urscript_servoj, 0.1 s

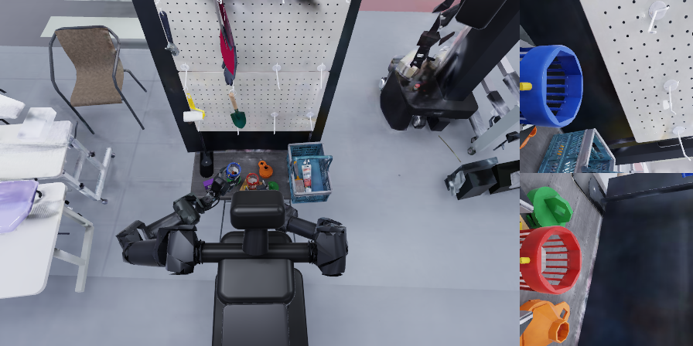R joints -23 -18 75 -71 -40 -14 -33, 467 20 87, 87 36 -34, 38 -92 1, 88. L joints -13 57 -54 -111 30 -5 18, 456 126 247, 84 -51 -18, -55 -80 -26, 62. Camera -184 -17 1480, 46 1 -89, 0 -100 0
servoj([-0.4041, -0.3225, 1.3062, -1.2328, -0.7050, -0.2415, -0.5750]) # right
rq_move(44) # right
servoj([-0.2251, 0.9882, -0.9434, -1.9431, 0.5233, -0.0799, 0.3141]) # left
rq_move(107) # left

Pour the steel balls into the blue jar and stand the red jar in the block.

servoj([-0.3829, -0.4893, 1.3258, -1.5341, -0.7340, -0.1270, -0.6689]) # right
rq_move(126) # right
rq_move(205) # left
